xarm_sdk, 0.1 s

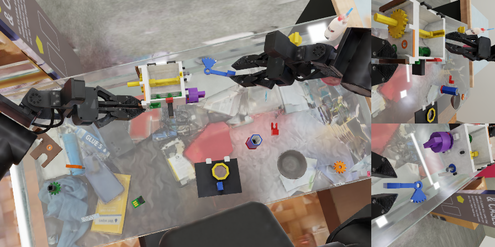R 454 -187 31, 30 64 -71, 90 -43 -1, 26. L 411 84 63, -12 -86 -50, -99 14 0, 7. Camera 167 23 961, 20 -5 -98, -24 -97 0
right.set_servo_cartesian([453.9, -186.8, 31.0, -179.1, -45.0, 64.0])
right.set_gripper_position(215)
left.set_servo_cartesian([411.4, 84.1, 62.6, -179.7, -60.2, -98.2])
left.set_gripper_position(61)

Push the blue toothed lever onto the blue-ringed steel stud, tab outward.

right.set_servo_cartesian([456.1, -181.8, 27.3, -179.2, -45.2, 64.1])
right.set_gripper_position(203)
left.set_servo_cartesian([411.3, 83.9, 62.6, -179.7, -60.2, -98.3])
left.set_gripper_position(0)
